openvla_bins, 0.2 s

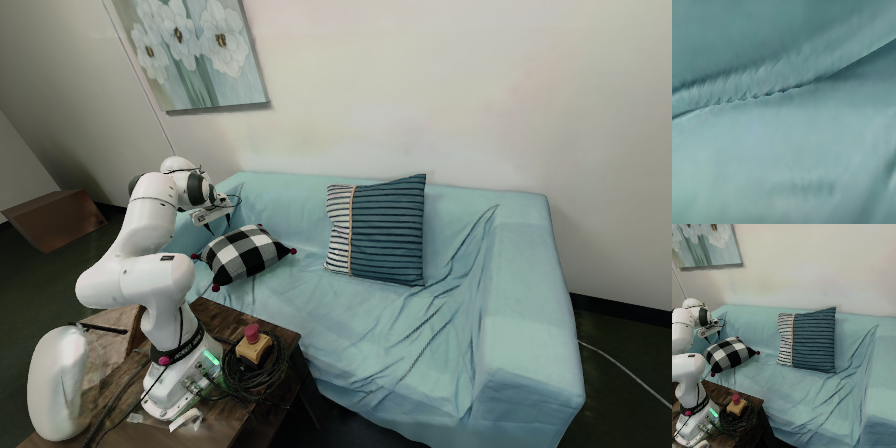R -607 35 1477, 4 78 62, 75 -43 49, 84. Camera 884, -15 -83 -53

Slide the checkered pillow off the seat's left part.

130 144 140 130 128 129 255
